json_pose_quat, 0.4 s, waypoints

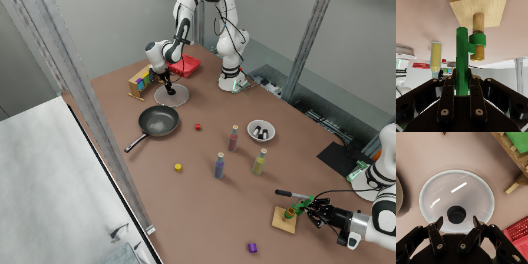R 390 -692 55, -24 13 -96, -48 -88 0, 84. L 421 395 150, 22 -86 -46, 96 27 -4, 21. Camera 1019 443 1100, -39 -52 -76, -80 61 0
{"right": {"position": [0.390, -0.692, 0.055], "rotation": [0.033, -0.959, 0.246, 0.133], "gripper": 0.084}, "left": {"position": [0.421, 0.395, 0.150], "rotation": [0.406, 0.509, 0.685, -0.327], "gripper": 0.021}}

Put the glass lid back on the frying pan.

{"right": {"position": [0.393, -0.688, 0.047], "rotation": [0.036, -0.959, 0.252, 0.124], "gripper": 0.080}, "left": {"position": [0.422, 0.396, 0.143], "rotation": [0.406, 0.512, 0.683, -0.326], "gripper": 0.000}}
